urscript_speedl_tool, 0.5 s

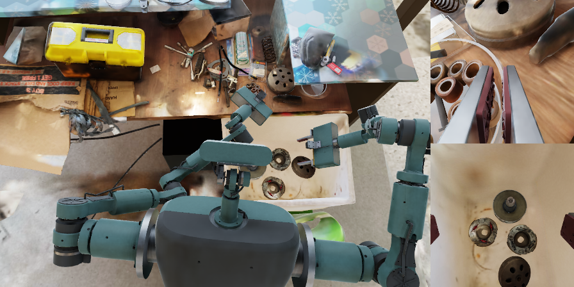R 342 1077 366, -62 78 5, 7 -1 100, 86. L 201 1056 594, 49 56 67, 73 16 -66, 5. Camera 1100, 1 94 35, 100 -1 0

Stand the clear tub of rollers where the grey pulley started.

speedl(in_tool([0.000, 0.000, 0.000, 0.00, 0.00, 0.00]), a=5) # right
rq_move(0) # right
speedl(in_tool([-0.018, 0.005, 0.010, 0.00, 0.00, 0.00]), a=5) # left
rq_move(255) # left
